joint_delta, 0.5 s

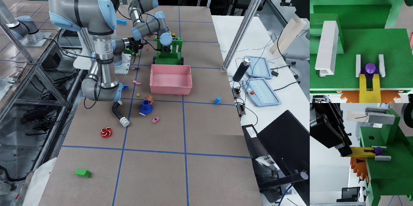R joints -6 -60 95 -3 32 95, 292 28 250, 79 59 -17, -12 -12 -98, 65. L joints -26 -181 -48 -28 -84 26, 445 19 282, 2 87 -49, -100 2 0, 27. Camera 420 -1132 1012, -3 57 -82, 100 5 0

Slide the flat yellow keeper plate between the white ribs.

R500500500500500500499 L503502509490500497474
